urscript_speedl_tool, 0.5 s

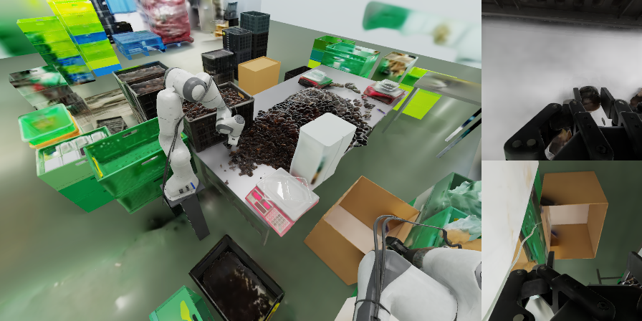R 491 595 138, 37 88 31, -60 -2 80, 87. L -93 959 1025, -25 93 28, 77 1 64, 30. Camera 994, 0 74 67, 100 0 0

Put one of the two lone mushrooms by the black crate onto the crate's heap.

speedl(in_tool([0.000, 0.000, 0.000, 0.00, 0.00, 0.00]), a=5) # right
rq_move(1) # right
speedl(in_tool([0.000, 0.000, -0.033, -0.01, 0.00, 0.00]), a=5) # left
rq_move(166) # left
